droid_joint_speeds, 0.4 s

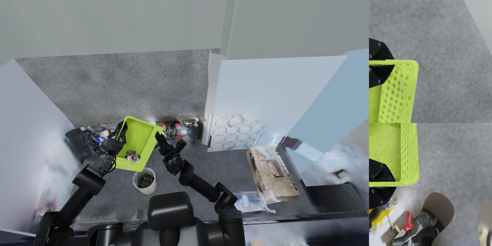R joints -35 -14 48 -110 -72 -5 -41, 587 81 344, 91 41 1, 28 -61 -74, 6. L joints -18 66 -1 -136 41 29 15, 566 253 490, 95 -26 17, -12 -82 -56, 6. Camera -65 -62 1188, 65 -3 -76, -7 -100 -2

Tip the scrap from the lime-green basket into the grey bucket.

[0.16, -0.10, 0.12, 0.11, 0.08, -0.48, 0.53, 1.00, 0.12, 0.12, -0.09, -0.30, -0.32, 0.00, 0.27, 1.00]
